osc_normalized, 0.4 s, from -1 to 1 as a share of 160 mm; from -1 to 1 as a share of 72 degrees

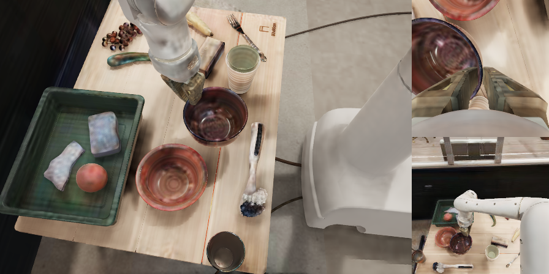R 508 70 147, -16 8 -98, 88 -44 -18, 7. Camera 423 479 760, 6 -46 -89, -99 -12 0

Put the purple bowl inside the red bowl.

[0.311, 0.489, 0.051, -0.010, -0.001, -0.390, 1.00]
